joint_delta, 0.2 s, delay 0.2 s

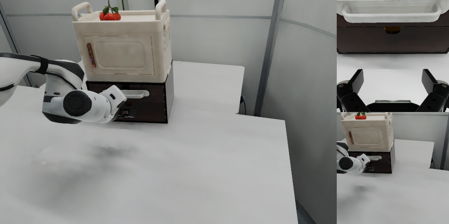R joints -11 21 12 -108 79 169 -94, 762 -29 126, 73 24 -64, 31 -95 -1, 89. Camera 144 -566 662, 74 38 -56, 43 -90 -5

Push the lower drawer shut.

done
